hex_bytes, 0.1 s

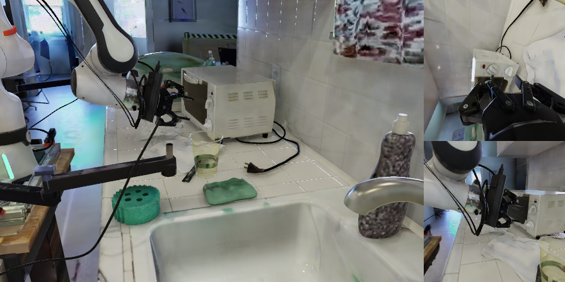R -71 299 1046, 83 34 43, -22 93 -30, 60. Camera 429, 0 36 93, 100 0 0

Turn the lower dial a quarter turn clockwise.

8067FD80B80080080051D
